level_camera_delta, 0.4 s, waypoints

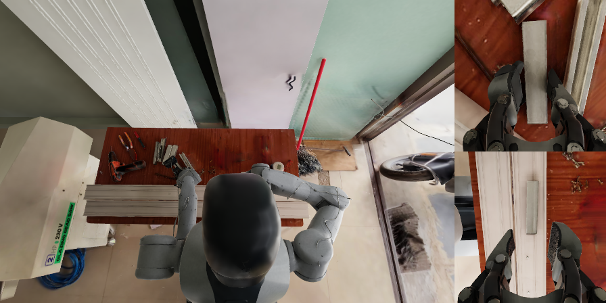R -14 1056 205, -54 84 0, 1 0 100, 45. L -286 1221 331, -36 84 41, 76 1 65, 28. Camera 1237, -2 94 35, 100 2 0

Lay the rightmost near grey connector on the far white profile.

R500500500500500500501 L473440479500494499472
